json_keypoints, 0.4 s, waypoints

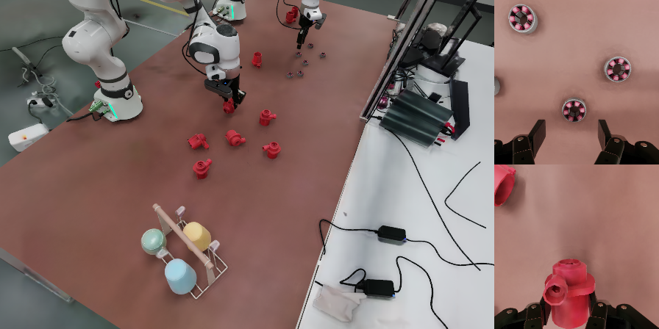R 415 -301 61, 0 8 -100, -100 5 1, 45. L 519 341 70, 0 0 -100, 3 -100 0, 60. Camera 853 -1126 859, -22 56 -80, 89 44 6
{"right": {"points": [415.5, -309.7, 181.0, 447.8, -302.4, 61.1, 382.4, -299.0, 61.6]}, "left": {"points": [519.5, 341.0, 190.1, 520.3, 301.4, 70.0, 517.7, 381.1, 70.2]}}

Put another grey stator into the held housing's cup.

{"right": {"points": [413.5, -305.2, 229.7, 429.1, -270.9, 115.0, 403.3, -270.0, 114.7]}, "left": {"points": [520.0, 339.7, 150.3, 521.2, 300.0, 30.2, 518.5, 379.9, 30.4]}}
